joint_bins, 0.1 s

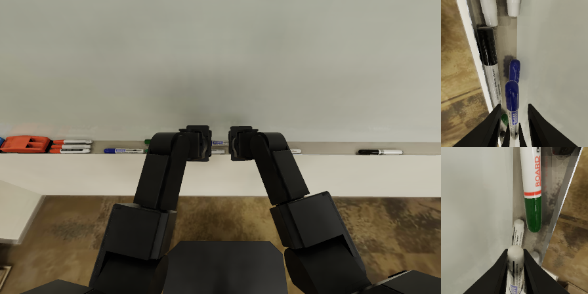R joints -14 -7 16 -83 -116 -62 -25, 559 -22 53, 52 17 -84, -85 -2 -53, 17. L joints 11 3 -10 93 114 70 19, 546 75 74, 53 -19 -83, 84 -1 54, 32. Torso joints 0. Base. Camera 218 26 622, 50 0 -87, 0 -100 0

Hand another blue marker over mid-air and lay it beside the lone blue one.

128 133 125 125 127 127 128 9 128 128 128 128 128 128 128 81 128 128 128 128
